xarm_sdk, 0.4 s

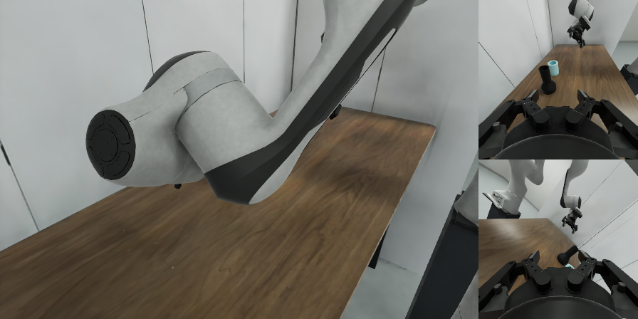R 475 -150 163, -8 98 -19, 72 19 67, 85. L 481 236 159, 27 -83 -49, -96 -27 -7, 85. Camera 129 636 447, 54 -69 -48, -79 -61 -1
right.set_servo_cartesian([475.0, -150.2, 163.2, 105.9, -45.8, 173.3])
right.set_gripper_position(850)
left.set_servo_cartesian([481.4, 236.2, 158.8, -171.7, -60.5, -81.4])
left.set_gripper_position(849)

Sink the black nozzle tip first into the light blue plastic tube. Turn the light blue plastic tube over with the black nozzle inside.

right.set_servo_cartesian([509.2, -125.3, 127.2, 108.1, -68.3, 144.8])
left.set_servo_cartesian([517.1, 227.5, 117.0, -169.4, -75.6, -80.9])
